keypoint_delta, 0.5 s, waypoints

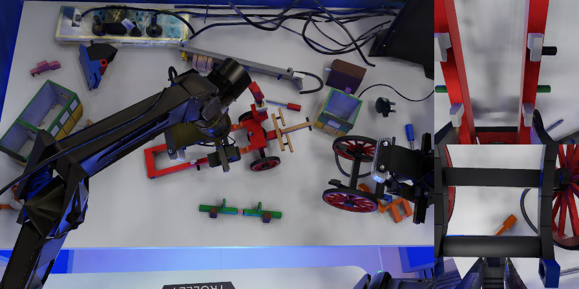R 379 753 234, -27 96 7, 28 1 96, 22. L 63 795 335, 27 96 6, -20 0 98, 64. Camera 856, 5 92 38, 100 -6 0

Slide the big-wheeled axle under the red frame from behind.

R500500500506500521494500479 L498454500512500461481504541
